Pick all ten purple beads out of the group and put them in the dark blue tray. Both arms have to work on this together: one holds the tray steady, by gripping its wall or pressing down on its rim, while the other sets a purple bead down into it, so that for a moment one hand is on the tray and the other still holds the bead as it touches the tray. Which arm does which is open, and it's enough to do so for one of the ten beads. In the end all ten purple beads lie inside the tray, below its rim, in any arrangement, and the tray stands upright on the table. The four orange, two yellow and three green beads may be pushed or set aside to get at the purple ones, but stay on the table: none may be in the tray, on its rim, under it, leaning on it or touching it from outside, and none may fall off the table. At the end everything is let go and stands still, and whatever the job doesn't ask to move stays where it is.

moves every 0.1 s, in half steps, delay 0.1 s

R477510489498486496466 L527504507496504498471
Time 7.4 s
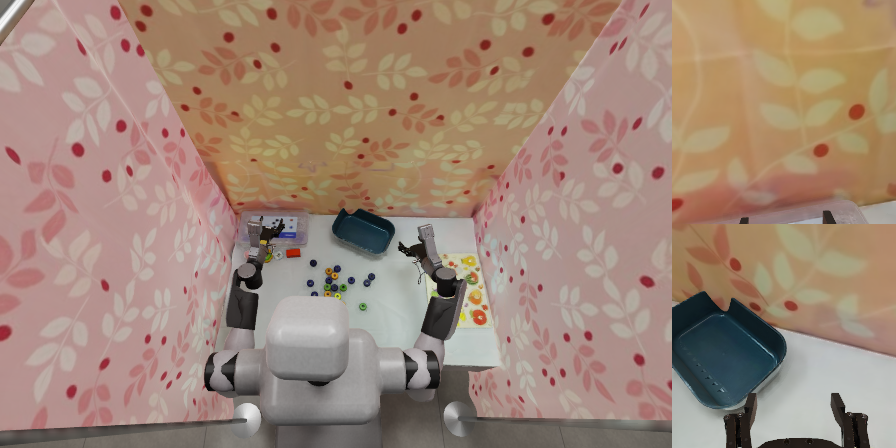C563 R569804385475557578596502530071e568796261 L438803406513526596599501486071e425797264

R451520475495472493466 L556510516494506499471
R438532465492458487478 L598514527488512497482
R431536460490448483495 L623520534479518494500
R435536461490446481500 L633516539479522494500
R440534465490446483500 L634516541477522493500
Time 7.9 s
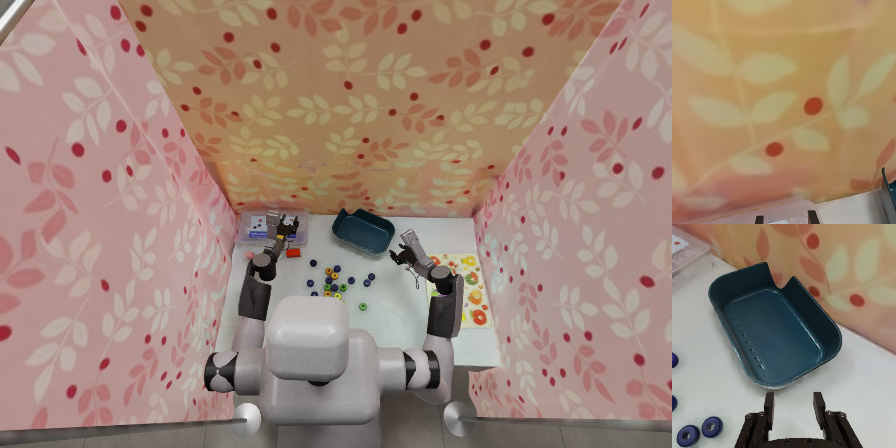C563 R555810377456564563580496560037e578792260 L458807411523537590597496477042e430797273

R444530468490444483500 L635520539475522493500e527476594
R446528470492444481500e582444549 L635518541477524493500e525466598
R446526472492446483500e577440558 L625522538479522496500
R452532469492446479500 L619524537481518496500
R448530472492446481500 L590524526488512497500
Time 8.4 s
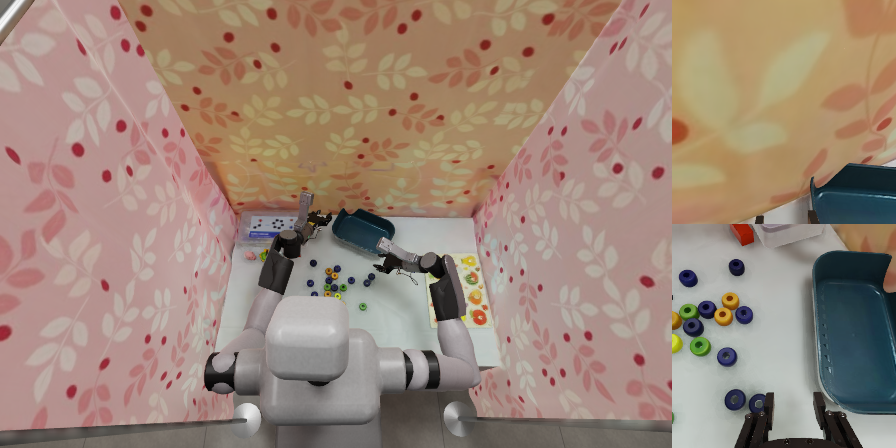C563 R537819367442577527534493594037e595781273 L494815421543554572590482459042e439790295

R445528474492444483500e517462583 L556524516492506499500e509472543
R439532473492444483500e506464586 L525516507e489484525
R440536471494446481500 L502506504
R445534478496458486500
R458532485497470492500
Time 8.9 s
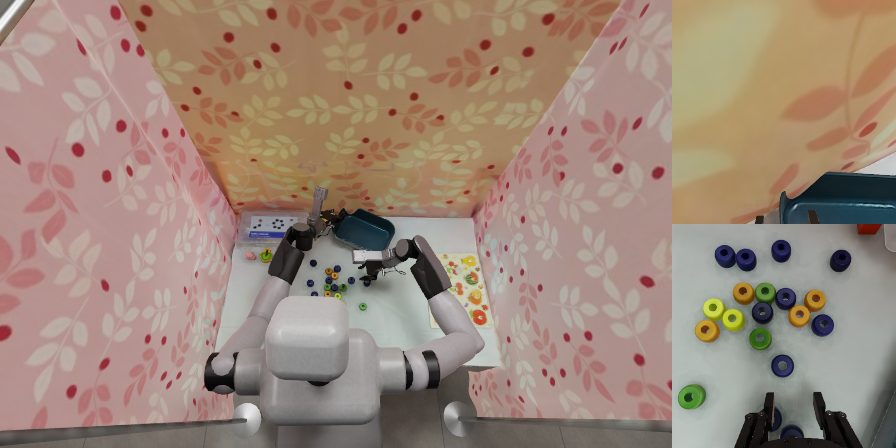C563 R522828358449586494487499599037e596774291 L502818423546556569588480458042e441786303

R479518494498486496500 Le485496506
R492502499e502490514 Le485496506
Re505490506 L496500502
R504500502
hold
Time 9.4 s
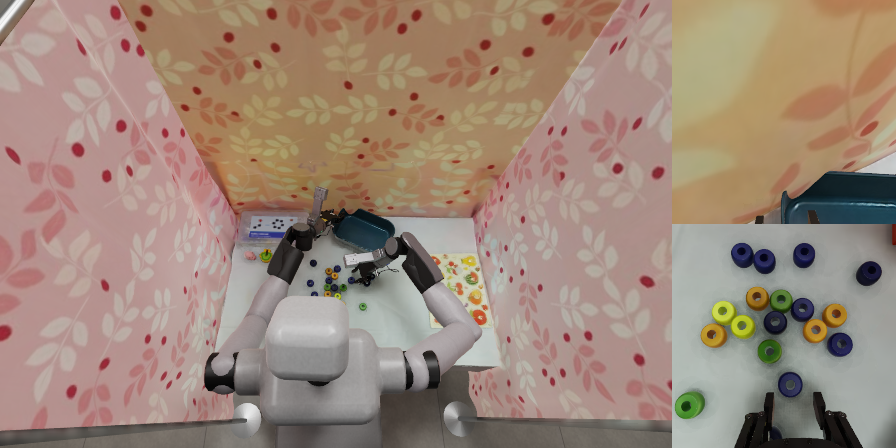C563 R519830357451586490481500598037e595772296 L501818423545556569589481458042e440785303

hold
hold
hold
hold
hold
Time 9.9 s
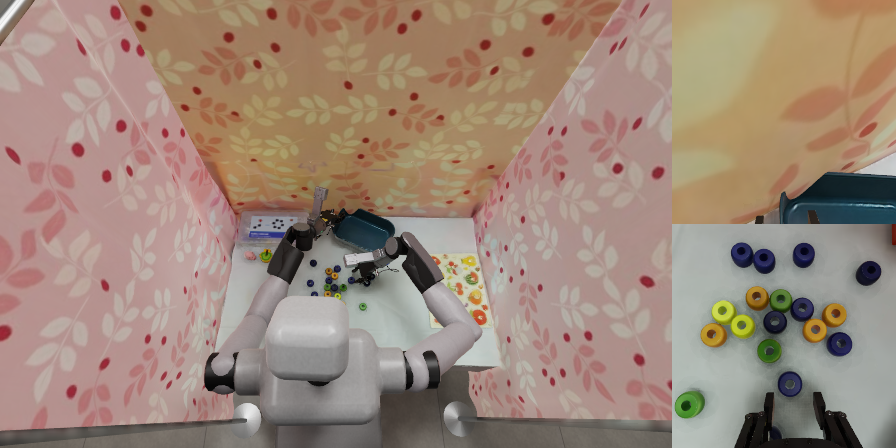C563 R519830358451586490481500598037e594772296 L502818423546556569588480458042e440785303

hold
R491514495 L500516498
R483528492 L500530496500498500500
R481530490 L501538494
R483526492e506484513 L503532494
R485522496e510478519 L507526495e491498505
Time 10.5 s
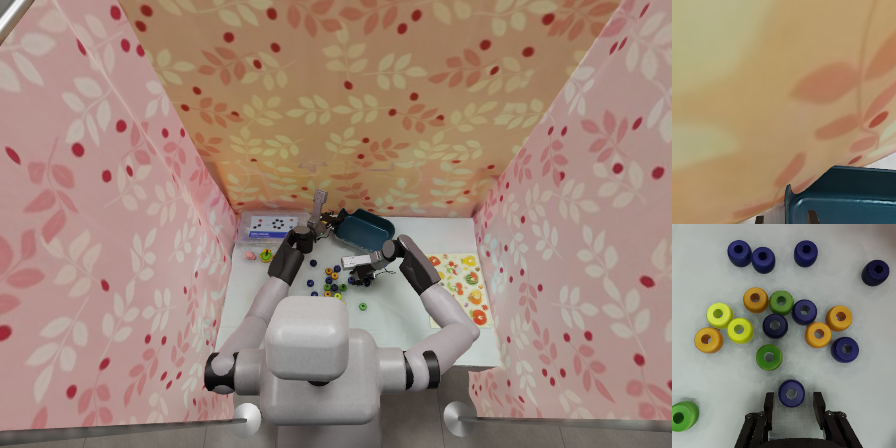C563 R515835356449586490481500598037e594773296 L501823423545556570589481459042e439786303

R498522498 L507524495e487496506
R496512500 L500516498
R496504498 L500504500
hold
hold
